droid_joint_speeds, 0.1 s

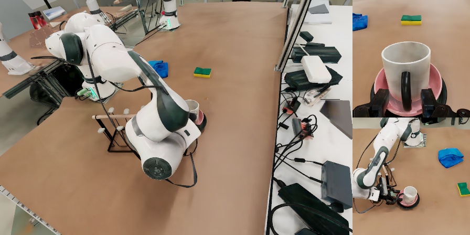R joints -18 68 -23 -49 60 69 -137, 630 -126 88, -17 81 -56, 98 18 -2, 44. Camera 838 -531 641, -35 56 -75, 91 41 -12

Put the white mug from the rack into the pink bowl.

[-0.46, 0.44, 0.21, 1.24, 0.06, -0.44, 0.59, 0.31]
